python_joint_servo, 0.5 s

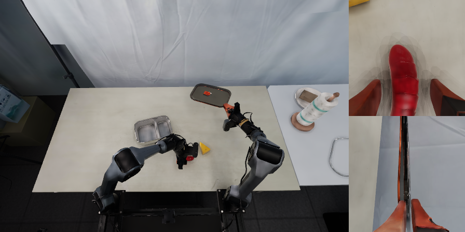R joints -23 110 -50 -63 -60 -56, 460 -307 180, 87 46 -18, 17 7 98, 6. L joints -55 120 -80 -18 45 56, 218 -80 22, -6 -25 -97, -99 14 2, 55. Camera -89 -26 1020, 50 0 -86, -1 -100 -1
right.servo_j([-0.397, 1.916, -0.871, -1.101, -1.043, -0.975])
right.gripper.move(0.006)
left.servo_j([-0.968, 2.099, -1.388, -0.310, 0.780, 0.970])
left.gripper.move(0.055)

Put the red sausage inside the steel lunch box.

right.gripper.move(0.000)
left.servo_j([-0.973, 2.102, -1.376, -0.305, 0.758, 0.966])
left.gripper.move(0.012)
